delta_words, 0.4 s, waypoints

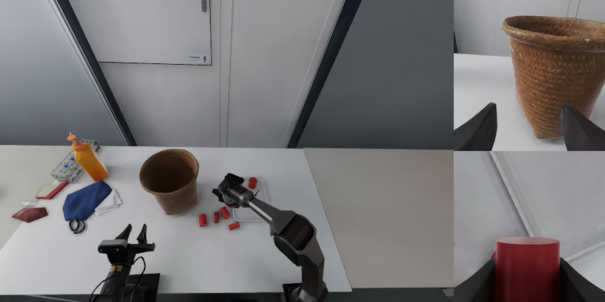R 46 774 403, 11 96 25, 92 0 -40, 45. L -302 685 250, 0 15 99, 100 -4 1, 53. Camera 897, 2 73 68, 100 -3 0

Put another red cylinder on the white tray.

R right 77 down 34 away 104 tipaway 2 ccw 10 tipright 2 close 45 L right 0 open 1
